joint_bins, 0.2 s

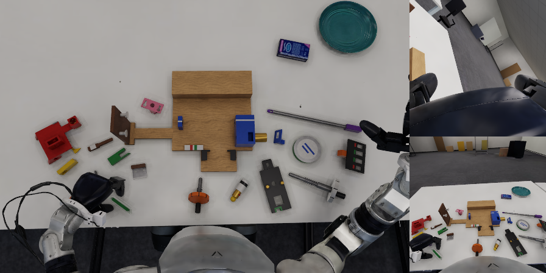R joints -20 -49 -30 -4 9 10 18, 317 -275 365, 57 82 -3, 46 -29 84, 94, tips -24 27 117, -28 137 118, -53 46 56. L joints 36 48 17 3 29 -42 -26, 149 266 13, -25 -26 -93, 84 -53 -8, 29, tips 8 66 123, 14 111 122, 51 52 62. Camera 147 23 832, 22 1 -98, 3 -100 0

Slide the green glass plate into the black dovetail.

128 128 128 128 128 128 128 255 128 128 128 128 128 128 128 128 128 129 128 129 128 127 128 128 72 128 128 128 128 128 128 128 128 128
